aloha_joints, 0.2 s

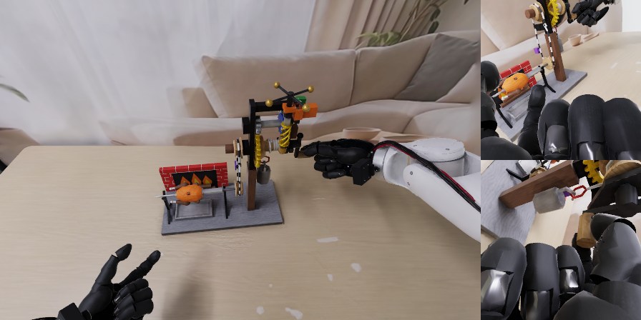R joints -45 -44 33 -65 58 16 23, 589 -158 212, 23 95 23, -55 -7 83, 13, tips -4 -138 198, 12 -157 197, -4 -123 119, -5 -129 104, 21 -117 97. L joints 130 -70 -95 -124 -90 38 17, 352 168 183, 92 -20 34, 16 -59 -79, 43, tips -25 131 205, -2 178 197, -4 127 108, 4 136 94, 15 128 80. Camera 161 -10 622, 70 1 -72, 0 -100 -1
[2.269, -1.230, -1.666, -2.156, -1.572, 0.655, 0.292, 0.45, -0.025, 0.131, 0.205, -0.002, 0.178, 0.197, -0.004, 0.127, 0.108, 0.004, 0.136, 0.094, 0.015, 0.128, 0.080, -0.781, -0.775, 0.583, -1.140, 1.019, 0.280, 0.394, 0.15, -0.004, -0.138, 0.198, 0.012, -0.157, 0.197, -0.004, -0.123, 0.119, -0.005, -0.129, 0.104, 0.021, -0.117, 0.097]

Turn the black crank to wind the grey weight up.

[2.269, -1.230, -1.666, -2.156, -1.572, 0.655, 0.292, 0.48, -0.024, 0.131, 0.205, -0.002, 0.177, 0.197, -0.004, 0.127, 0.108, 0.004, 0.136, 0.094, 0.015, 0.128, 0.080, -0.780, -0.775, 0.582, -1.139, 1.019, 0.280, 0.394, 0.00, -0.004, -0.139, 0.198, 0.011, -0.158, 0.197, -0.004, -0.123, 0.119, -0.005, -0.129, 0.104, 0.021, -0.117, 0.096]
